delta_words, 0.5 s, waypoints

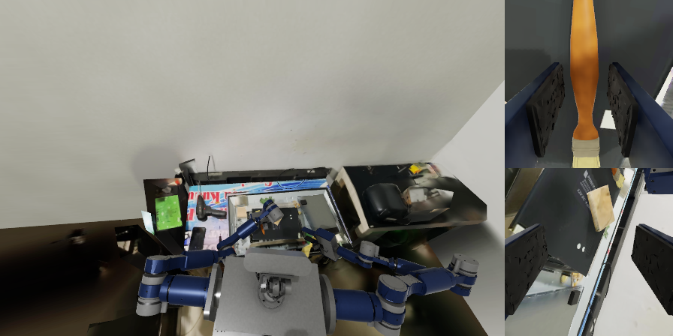R 305 1049 413, -59 52 62, -37 -85 37, 60. L 72 1138 499, -5 100 8, -97 -3 -24, 30. Camera 1206, 1 77 64, 100 -1 0

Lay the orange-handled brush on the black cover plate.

R right 0 tipaway 0 L left 10 up 61 near 7 tipaway 0 open 24
